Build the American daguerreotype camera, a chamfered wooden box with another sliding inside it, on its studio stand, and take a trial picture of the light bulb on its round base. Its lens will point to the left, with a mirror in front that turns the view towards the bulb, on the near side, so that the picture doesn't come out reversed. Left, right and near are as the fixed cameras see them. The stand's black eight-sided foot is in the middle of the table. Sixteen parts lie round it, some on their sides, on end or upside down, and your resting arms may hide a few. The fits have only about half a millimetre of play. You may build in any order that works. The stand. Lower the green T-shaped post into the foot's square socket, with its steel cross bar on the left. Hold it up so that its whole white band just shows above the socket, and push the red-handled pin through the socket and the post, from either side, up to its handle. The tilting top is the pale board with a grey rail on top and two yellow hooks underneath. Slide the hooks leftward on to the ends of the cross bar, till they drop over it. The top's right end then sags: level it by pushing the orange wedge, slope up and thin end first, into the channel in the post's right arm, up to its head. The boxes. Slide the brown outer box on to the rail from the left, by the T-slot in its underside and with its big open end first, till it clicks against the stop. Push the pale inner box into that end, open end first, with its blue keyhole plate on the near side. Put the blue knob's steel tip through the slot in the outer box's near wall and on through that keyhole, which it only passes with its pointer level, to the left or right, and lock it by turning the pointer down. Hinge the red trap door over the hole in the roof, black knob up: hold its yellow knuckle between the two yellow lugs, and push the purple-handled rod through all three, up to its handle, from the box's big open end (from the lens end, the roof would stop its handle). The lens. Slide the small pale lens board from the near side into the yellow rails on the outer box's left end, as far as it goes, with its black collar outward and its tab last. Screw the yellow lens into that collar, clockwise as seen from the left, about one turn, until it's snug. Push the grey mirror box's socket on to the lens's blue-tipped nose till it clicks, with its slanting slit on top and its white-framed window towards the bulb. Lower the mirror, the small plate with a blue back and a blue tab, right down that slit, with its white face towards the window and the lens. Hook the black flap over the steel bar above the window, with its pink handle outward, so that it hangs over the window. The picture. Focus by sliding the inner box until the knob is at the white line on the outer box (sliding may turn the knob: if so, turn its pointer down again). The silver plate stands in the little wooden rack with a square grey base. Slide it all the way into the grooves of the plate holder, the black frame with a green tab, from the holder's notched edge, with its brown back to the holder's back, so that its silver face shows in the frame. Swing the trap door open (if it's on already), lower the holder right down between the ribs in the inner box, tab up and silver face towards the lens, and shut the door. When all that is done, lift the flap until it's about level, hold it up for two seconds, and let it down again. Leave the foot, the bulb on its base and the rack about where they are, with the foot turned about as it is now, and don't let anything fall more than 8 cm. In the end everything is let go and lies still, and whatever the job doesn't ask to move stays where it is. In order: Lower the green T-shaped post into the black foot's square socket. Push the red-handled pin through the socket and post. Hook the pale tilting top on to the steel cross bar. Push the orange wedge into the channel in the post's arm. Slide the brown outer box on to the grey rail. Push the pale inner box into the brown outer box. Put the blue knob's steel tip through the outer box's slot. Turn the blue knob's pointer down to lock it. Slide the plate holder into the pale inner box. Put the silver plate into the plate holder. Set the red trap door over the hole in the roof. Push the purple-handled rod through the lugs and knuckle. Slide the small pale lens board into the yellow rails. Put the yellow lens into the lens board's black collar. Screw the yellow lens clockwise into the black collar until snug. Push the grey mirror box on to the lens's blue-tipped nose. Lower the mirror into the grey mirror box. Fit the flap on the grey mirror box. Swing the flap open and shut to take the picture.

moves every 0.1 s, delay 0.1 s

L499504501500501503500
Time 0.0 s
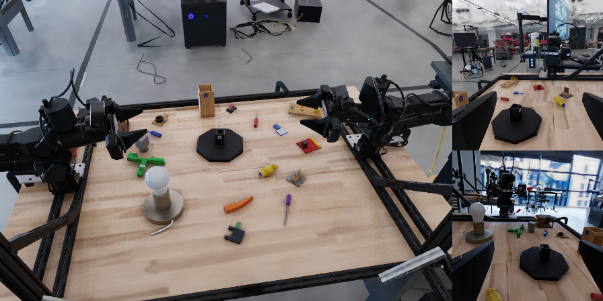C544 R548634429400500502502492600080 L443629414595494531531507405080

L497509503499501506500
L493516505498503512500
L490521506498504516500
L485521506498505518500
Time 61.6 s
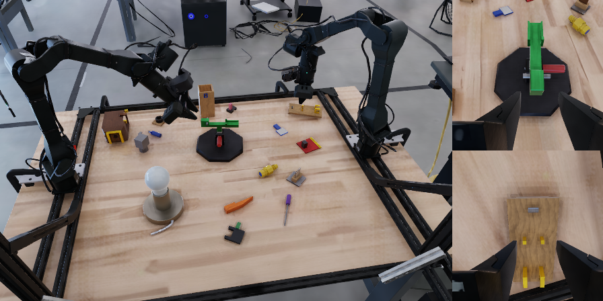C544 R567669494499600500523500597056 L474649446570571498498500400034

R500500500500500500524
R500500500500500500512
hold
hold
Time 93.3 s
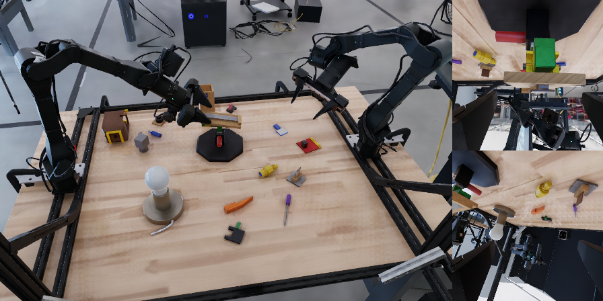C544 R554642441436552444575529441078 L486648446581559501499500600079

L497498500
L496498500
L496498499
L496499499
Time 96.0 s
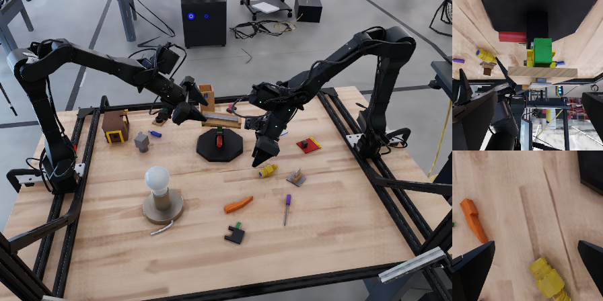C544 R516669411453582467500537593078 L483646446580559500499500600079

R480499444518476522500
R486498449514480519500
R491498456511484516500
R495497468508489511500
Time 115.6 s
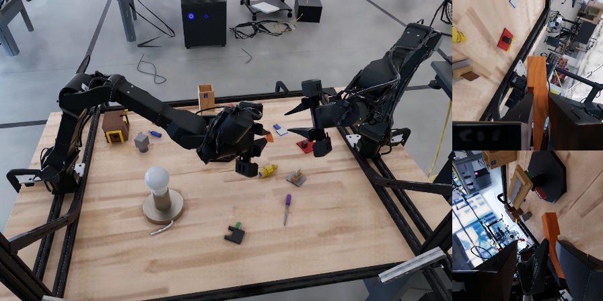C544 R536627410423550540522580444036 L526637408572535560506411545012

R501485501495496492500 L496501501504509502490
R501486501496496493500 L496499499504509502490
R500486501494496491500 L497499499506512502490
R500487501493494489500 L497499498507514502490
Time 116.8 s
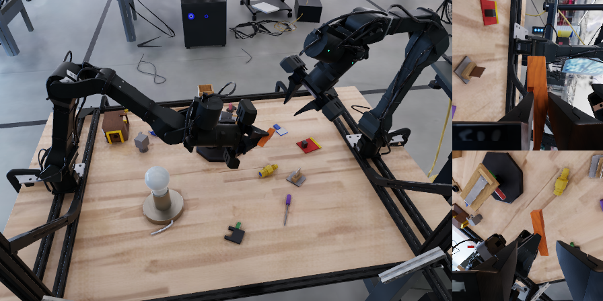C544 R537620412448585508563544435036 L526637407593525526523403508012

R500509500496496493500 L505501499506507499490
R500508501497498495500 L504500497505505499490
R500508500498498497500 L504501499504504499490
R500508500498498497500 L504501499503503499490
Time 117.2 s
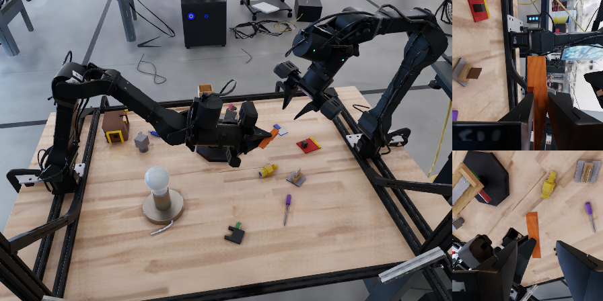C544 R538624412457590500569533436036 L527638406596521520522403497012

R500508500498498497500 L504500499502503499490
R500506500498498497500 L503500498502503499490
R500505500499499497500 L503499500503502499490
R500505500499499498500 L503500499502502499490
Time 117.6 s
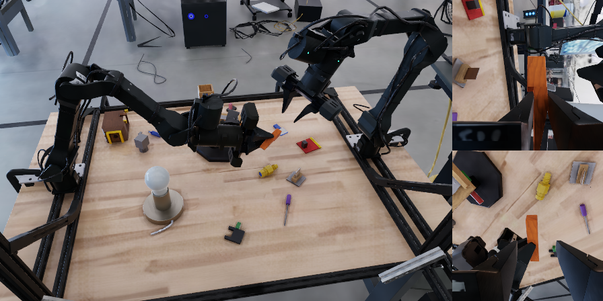C544 R538627412460592497572529437036 L529638406597520516521402493012

R500505500499499498500 L503500499502502499490
R500505500499499498500 L503500498502502499490
R500505500499499498500 L503500500
R500505500 L503501500502502500490
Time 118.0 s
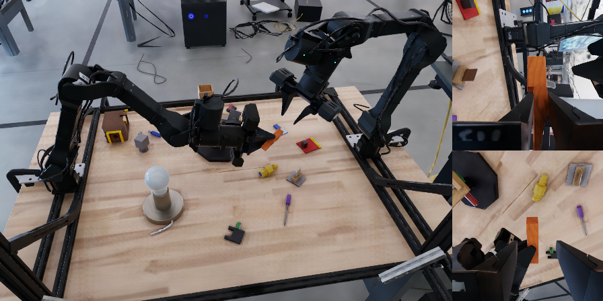C544 R538628412463593495573526437036 L530638406597518515520402490012

R500505499499499498500 L503500499
R500505500 L503500498502502499490
R500506500498499498500 L503500499
R501506500 L502501499501502499490
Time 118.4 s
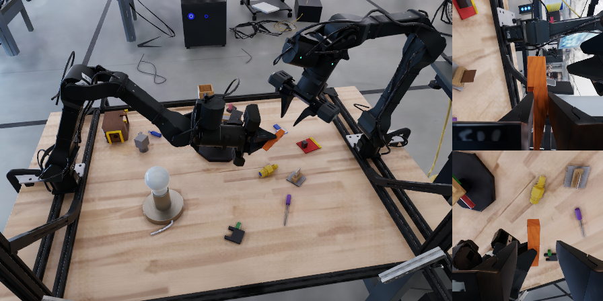C544 R538630413464593494574524437036 L531639406598518513519403488012

R500503500
hold
hold
hold
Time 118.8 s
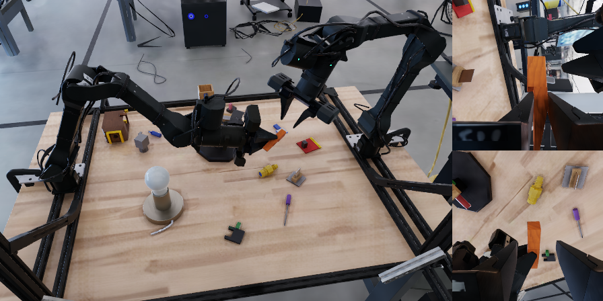C544 R538631412466594493575523438036 L531639406598517512518403487012

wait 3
R499502500500499499500
R498505500
R497508500
R497509499
R497509499499499500500
R497508499
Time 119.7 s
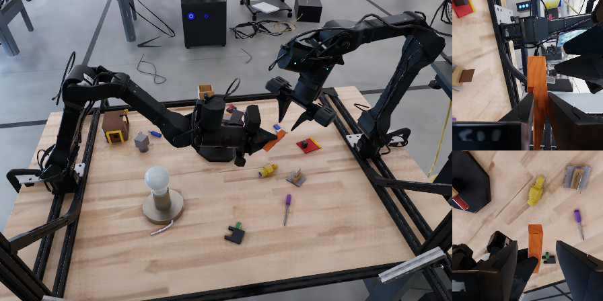C544 R537635412466594492575522438036 L531639406598517512518403487012

R498507499
R498507499
R498506500
R498506500
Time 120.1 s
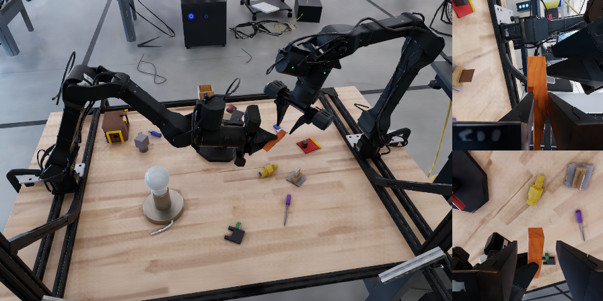C544 R536637412466594491576522439036 L531639406598517512518403487012

R498505500
R499505499
R498505499
R498506499
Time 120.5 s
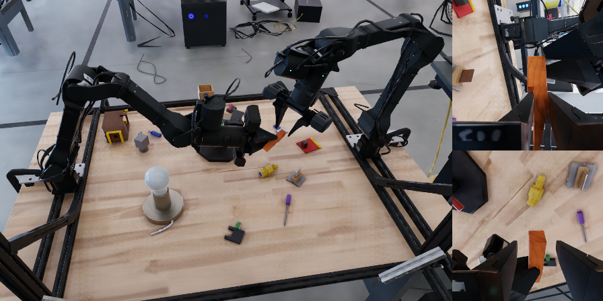C544 R535639412466594491576522439036 L531639406598517512518403487012

R499505500
R499504500
R499505500
R498505499
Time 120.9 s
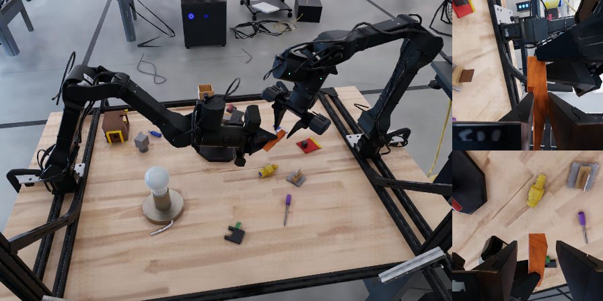C544 R535640412466594491576522439036 L531639406598517512518403487012

R498505500
R499503499
R500502500500500500464
R500501500500500500464
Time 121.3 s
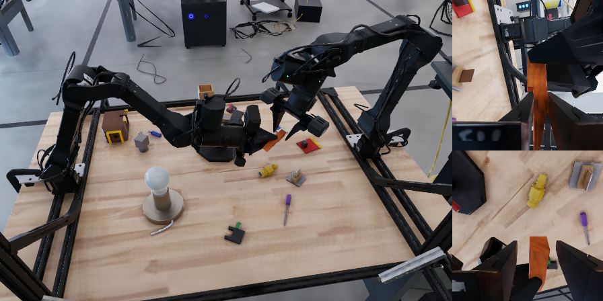C544 R534642412466594491576522439030 L531639406598517512518403487012

R500501500500500500477
R500500500500500500486
R500500500500500500486
R500500500500500500486
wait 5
L501499500501500500520
L501500500501500500520
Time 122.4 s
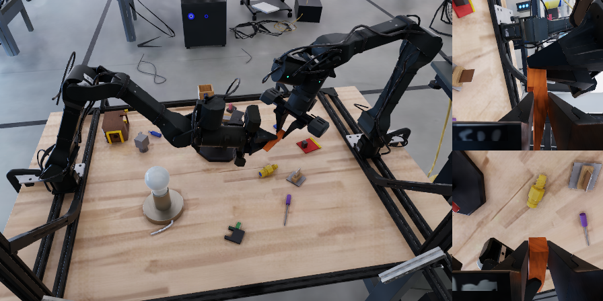C544 R534642412466594491576522439015 L531639406598517512518403487012

L500500500500500500517
hold
hold
hold
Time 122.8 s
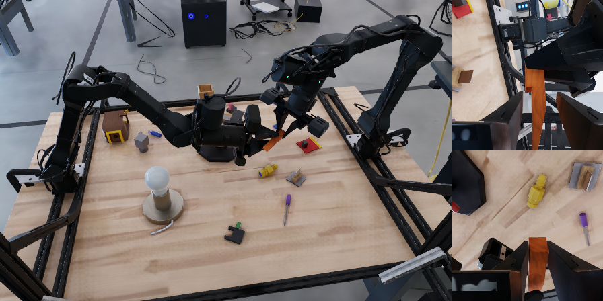C544 R534642412466594491576522439015 L531639406598517512518403486030

hold
L499501500
L498500500
L492500499
L487498498
L488498499
L488498498
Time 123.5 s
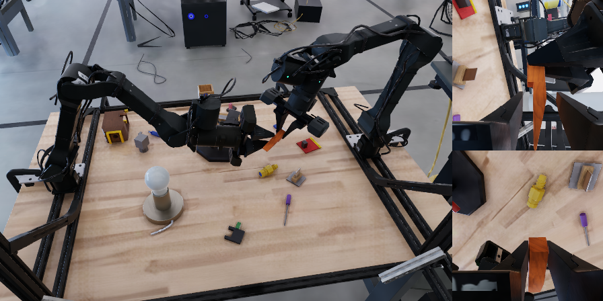C544 R534642412466594491576522439015 L527638405598517512518403486030

L487498498
L485497498
L485497499
R500501500 L489498499
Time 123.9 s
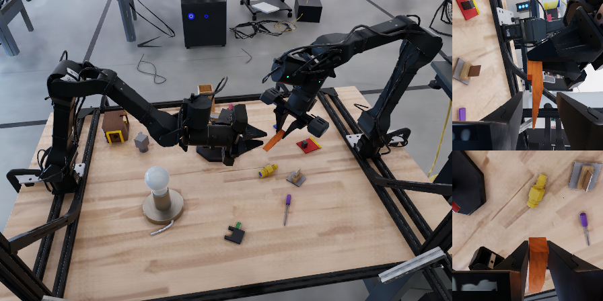C544 R534642412466594491576522439015 L522637405598517512518403486030

R500502502500502500490 L489496499
R500502504499503500490 L488494499
R500502505499503499490 L487493499
R501503505499504499490 L487492499
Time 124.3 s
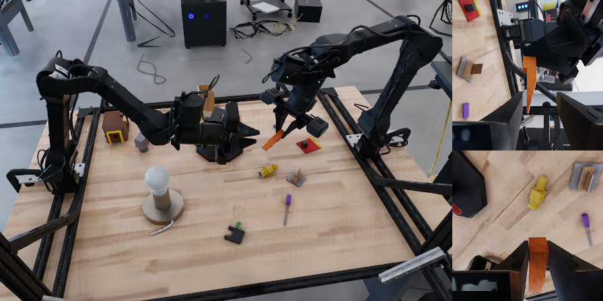C544 R534643413466594492574521436015 L517635404598516512518403486030

R501503505499504499490 L486493498
R501504504499503499490 L488495499
R500503505499504499490 L489493498
R500504507499506499490 L489492499
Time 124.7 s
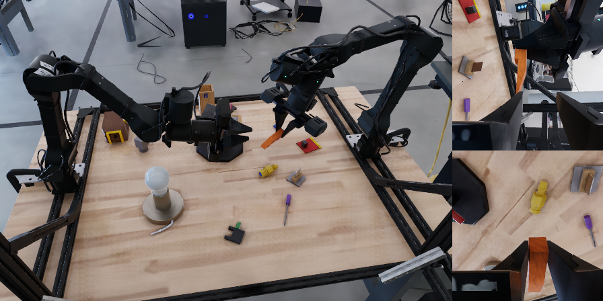C544 R534644415467594493571520432015 L512632404598516512518403486030

R500504508499507499490 L488491499
R501505508499506499490 L488490499
R501504508499506499490 L488491500
R501505509499506499490 L488491500
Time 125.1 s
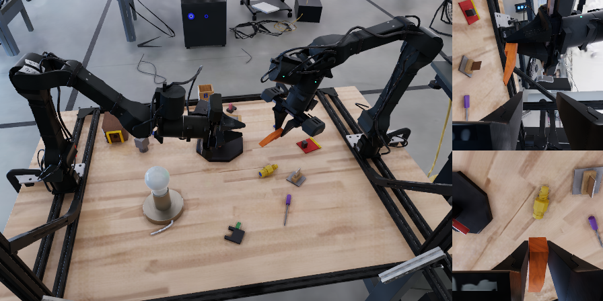C544 R534645418467594494565518426015 L508628403598516512518403486030

R500503506499504500490 L491493500
R500505508498507499490 L493495500500500501500
R500506511498509499490 L494495499
R501507514498510499490 L493494499
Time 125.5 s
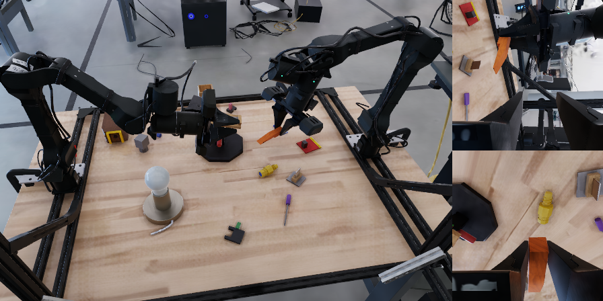C544 R534647422468595495557516419016 L504625403598517512519403486030

R501508512498510498490 L494495499
R501507512498510498490 L496497500
R501507513498510499490
R501507513497510499490
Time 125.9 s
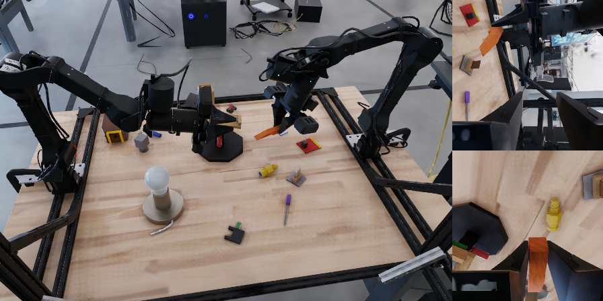C544 R535650427469595498545513412016 L503624403598517512518403486030

R501507512497509499490
R500506512498509499490
R501508513498510498490
R500507513498511499490
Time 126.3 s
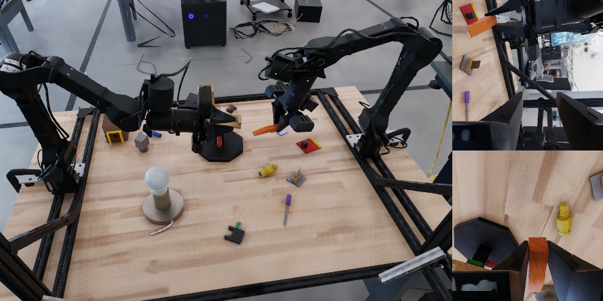C544 R535652432470595498534509406016 L503624403598517512518403486030

R501507512498510499490
R500507512498510499490
R501507513498510499490
R501507512498510499490
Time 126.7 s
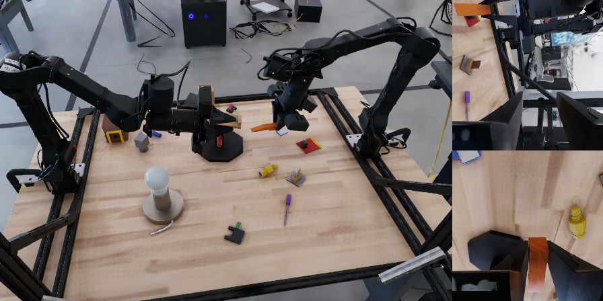C544 R535655437471596500520506402016 L503624403598517512518403486030

R501506512498509499490
R501504508498506499490
R500504507498506499490
R499505506499506499490
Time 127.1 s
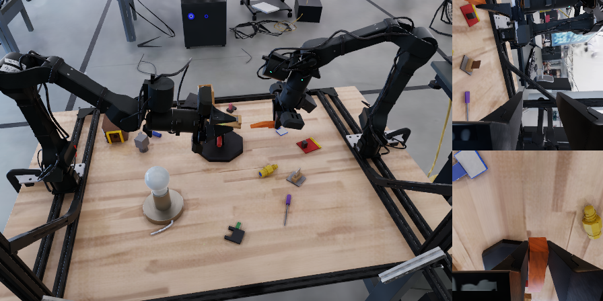C544 R535656440472596501511504401016 L503624403598517512518403486030

R498504508499506500490
R498504507499505500490
R500504507499505499490
R500504506499505499490
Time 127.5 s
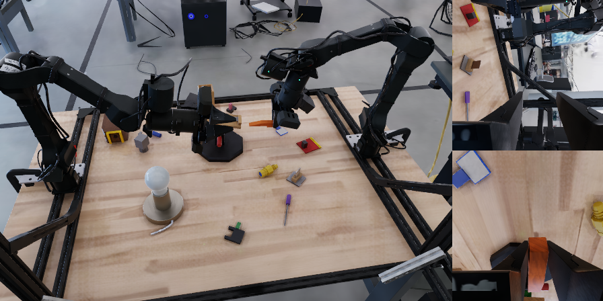C544 R534658443473596502502503400016 L503624403598517512518403486030

R497502503499503500490
R496501501
R495500501
R495500501500501500490
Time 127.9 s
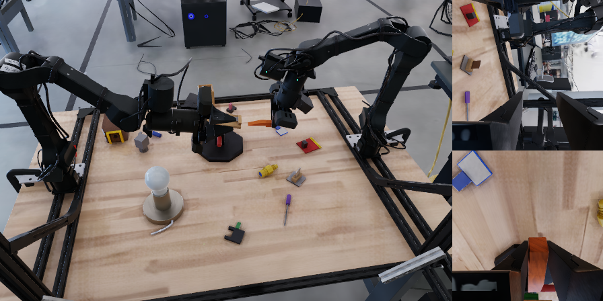C544 R533658445473596502499502400016 L503624403598517512518403486030

R495500501
R495501501
R495501501500501500490
R496500501
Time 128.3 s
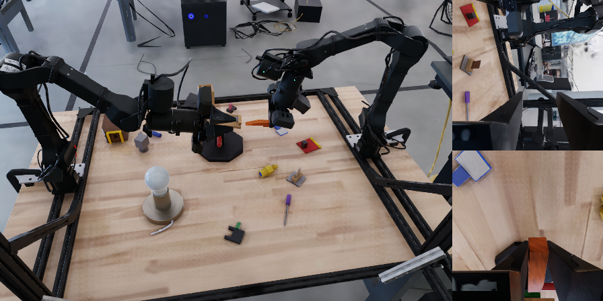C544 R531659445473596502498502400016 L503624403598517512518403486030

R495500501
R495500500
R495499500
R495499500
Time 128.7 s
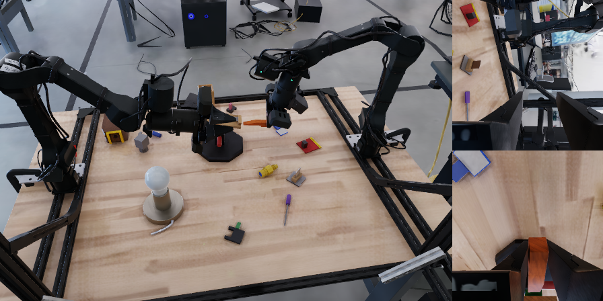C544 R530659445473596502498502400016 L503624403598517512518403486030

R497500500
hold
hold
hold
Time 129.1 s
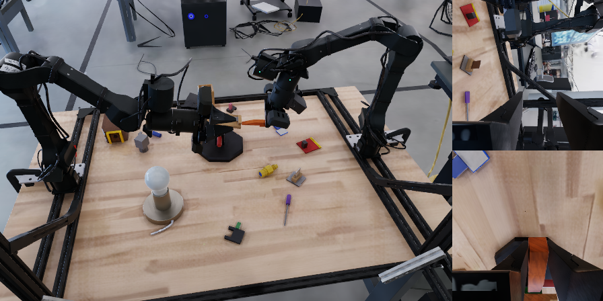C544 R529659445473596502497502400016 L503624403598517512518403486030

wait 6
R498500501
R496500501
R495500500
R495499500
R496499500
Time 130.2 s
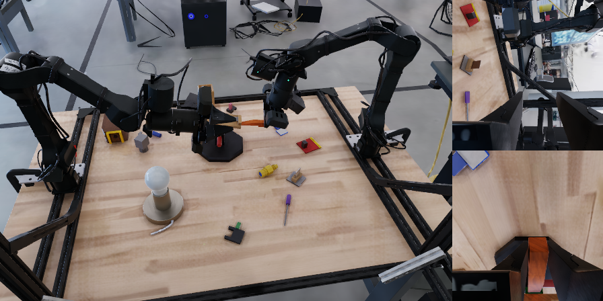C544 R528659445474596502497502400016 L503624403598517512518403486030

R496499500
R496499500
R497499499
R498500500
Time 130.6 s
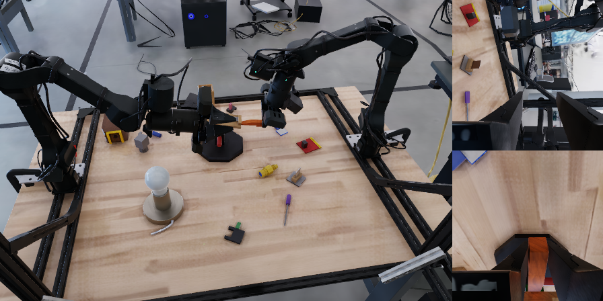C544 R526659445474596502497502400016 L503624403598517512518403486030

R497499500
hold
hold
hold
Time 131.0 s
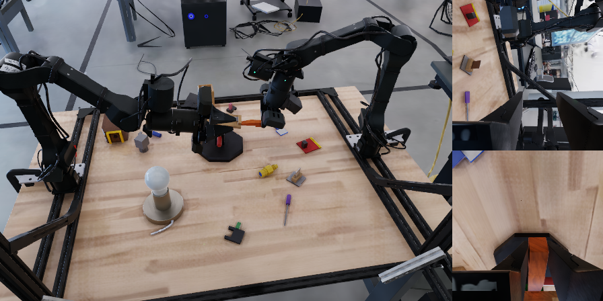C544 R526659445473596502497502400016 L503624403598517512518403486030

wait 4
R498500500
R496500501
R493500501
R490501500
R493500500
